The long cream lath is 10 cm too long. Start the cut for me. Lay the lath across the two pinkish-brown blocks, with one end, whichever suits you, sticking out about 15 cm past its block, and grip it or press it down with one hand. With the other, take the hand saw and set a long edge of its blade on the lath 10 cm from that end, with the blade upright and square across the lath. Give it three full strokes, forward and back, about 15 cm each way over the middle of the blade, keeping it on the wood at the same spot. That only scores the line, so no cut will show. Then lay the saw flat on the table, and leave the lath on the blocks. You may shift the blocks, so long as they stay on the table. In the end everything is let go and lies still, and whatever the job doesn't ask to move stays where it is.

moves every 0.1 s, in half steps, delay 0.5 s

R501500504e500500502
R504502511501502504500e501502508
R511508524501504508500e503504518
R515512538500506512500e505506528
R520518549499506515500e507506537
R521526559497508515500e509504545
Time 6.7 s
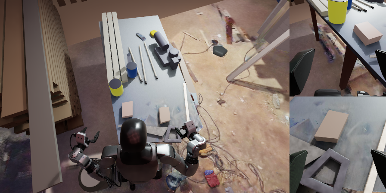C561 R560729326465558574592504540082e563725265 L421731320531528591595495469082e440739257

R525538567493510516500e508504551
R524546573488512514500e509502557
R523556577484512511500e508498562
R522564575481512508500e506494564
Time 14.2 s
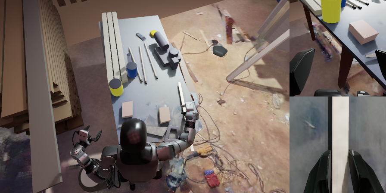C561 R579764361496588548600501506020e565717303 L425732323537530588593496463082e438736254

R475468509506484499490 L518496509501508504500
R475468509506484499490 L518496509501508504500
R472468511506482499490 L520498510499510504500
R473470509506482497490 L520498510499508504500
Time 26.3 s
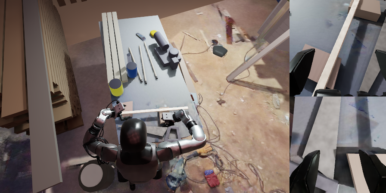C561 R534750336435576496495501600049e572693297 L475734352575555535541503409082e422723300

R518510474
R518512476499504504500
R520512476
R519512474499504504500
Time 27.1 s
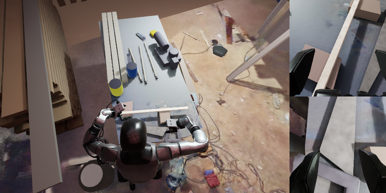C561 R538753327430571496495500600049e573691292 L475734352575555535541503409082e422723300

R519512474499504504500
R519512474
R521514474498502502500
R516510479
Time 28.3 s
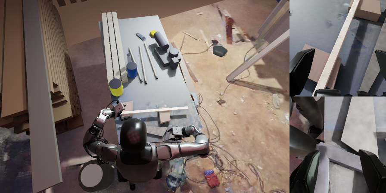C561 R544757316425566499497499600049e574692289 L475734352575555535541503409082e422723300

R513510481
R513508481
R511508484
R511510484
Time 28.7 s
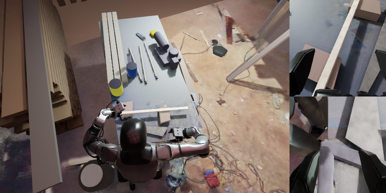C561 R545757315424565499497499600049e574693289 L475734352575555535541503409082e422723300

R511510482496502499500
R512510479
R512510479
R511510484
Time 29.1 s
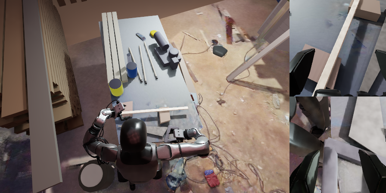C561 R546758313423564499498499600049e574694288 L475734352575555535541503409082e422723300

R511510484494500499500
R511510482
R513510481
R511508482
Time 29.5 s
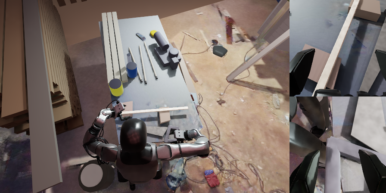C561 R547758312423563499498499600049e574694288 L475734352575555535541503409082e422723300

R510508486
R510508486
R508506488
R508506488
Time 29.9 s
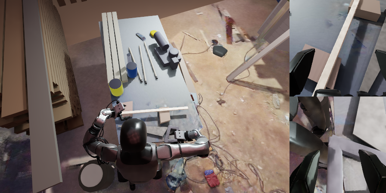C561 R547759311422563499498499600049e574695288 L475734352575555535541503409082e422723300

R508506486
R506506491
R505504495
R504502497
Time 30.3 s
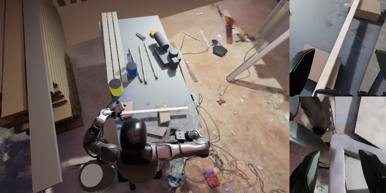C561 R548759311422563499498499600049e574695288 L475734352575555535541503409082e422723300

hold
hold
hold
hold
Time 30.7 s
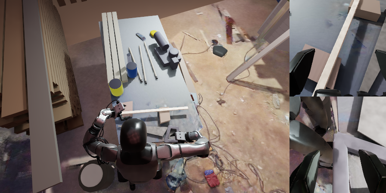C561 R548760309423563498498501600049e575695287 L475734352575555535541503409082e422723300

R500504500
R500508502500500502500
R500514502
R503516504
R503514506
R501510506
R501510506
R499510504
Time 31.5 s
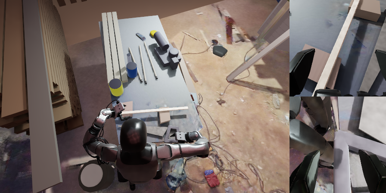C561 R549761309423563498498501600049e575696287 L475734352575555535541503409082e422723300

R499510504
R501508504
R501508504
R499508504
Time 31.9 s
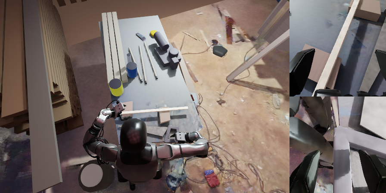C561 R549763309422563498499501600049e575699287 L475734352575555535541503409082e422723300

R499508504
R498508502
R498508502
R498508502
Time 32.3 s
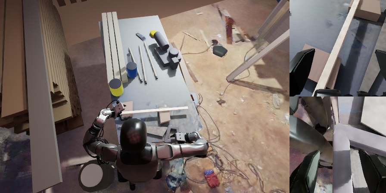C561 R549766309422563498499502600049e574701288 L475734352575555535541503409082e422723300

R499508504
R499508504
R499508506
R499506504
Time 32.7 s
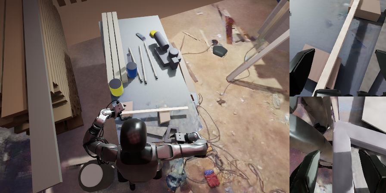C561 R549767309422563498499502600049e574703288 L475734352575555535541503409082e422723300

R501504504
hold
R499500504502500500490
R497498505502500500490
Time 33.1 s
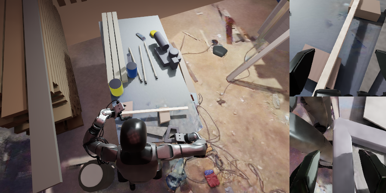C561 R549768309422563498499502600049e574704288 L475734352575555535541503409082e422723300

R496498503502500500494
hold
hold
hold
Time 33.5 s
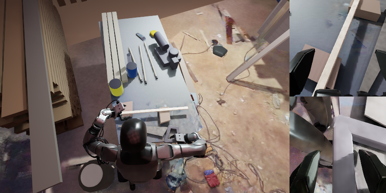C561 R549769309422563498499502600048e574705288 L475734352575555535541503409082e422723300

R500500502500500500460
R500500502500500500460
R500500500500500500474
R498500500500500502477
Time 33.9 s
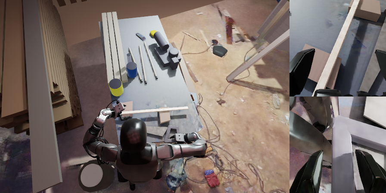C561 R549769309423563498499501600040e574705288 L475734352575555535541503409082e422723300

R500500500500500502476
R500500500500500500476
hold
hold
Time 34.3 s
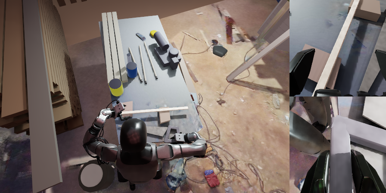C561 R549769310423564499499501600024e574705288 L475734352575555535541503409082e422723300

hold
hold
R500496498
R500494498
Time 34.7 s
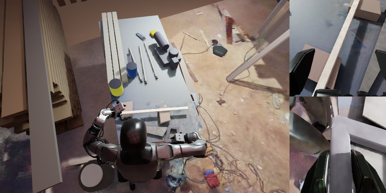C561 R549769310423563499499501600024e574705288 L475734352575555535541503409082e422723300

R504482497502500502490
R508472499505502503490
R512466498511502504490
R511464502515502505490
R512466500517502503490
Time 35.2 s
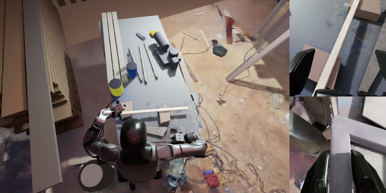C561 R549769310423564498499501600024e574704288 L475734352575555535541503409082e422723300

R513468506517504503490
R515468503517504503490
R516468501517502503490
R521466502518504501490
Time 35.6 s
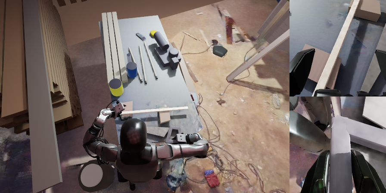C561 R552765307423564499499500600024e574701287 L475734352575555535541503409082e422723300

R521466502520504500490
R523468502522508500490 L502500502498502502500
R524470499524510497490 L503500504
R522474498522510496490 L505504503
